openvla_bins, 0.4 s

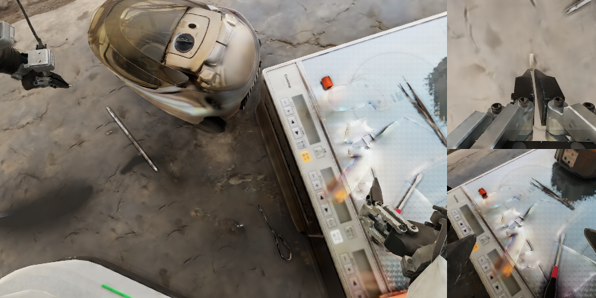R 255 54 466, 25 -55 80, 96 26 -13, 101. L -403 -162 886, 37 17 91, 16 96 -24, 5. Camera 864, -7 -24 -97

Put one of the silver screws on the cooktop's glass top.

128 128 128 128 128 128 254 134 134 122 129 129 124 0
